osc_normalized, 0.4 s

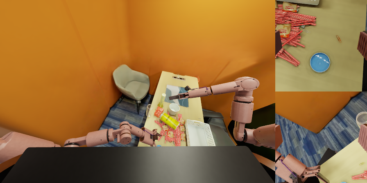R 425 -225 474, 27 75 -61, 53 -64 -56, 81. L 226 -168 210, -10 -74 -67, -99 13 1, 81. Base. Camera 60 0 926, 69 0 -73, -1 -100 0

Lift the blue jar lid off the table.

[0.001, 0.001, -0.174, 0.000, 0.000, 0.000, -0.99, 0.004, -0.004, -0.166, -0.007, -0.002, 0.000, -0.99, 0.000, 0.000, 0.000]
